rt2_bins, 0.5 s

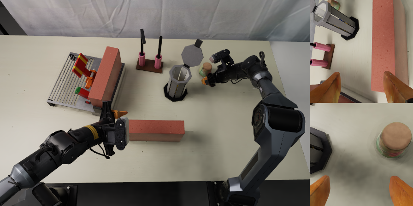R 457 -293 89, 33 34 -88, 49 -86 -15, 75. L 220 59 211, 50 -54 -68, -82 -3 -58, 55. Camera 0 1 847, 41 -6 -91, -3 -100 5

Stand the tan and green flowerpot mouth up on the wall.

0 159 124 116 117 115 133 51 127 89 122 110 177 115 81
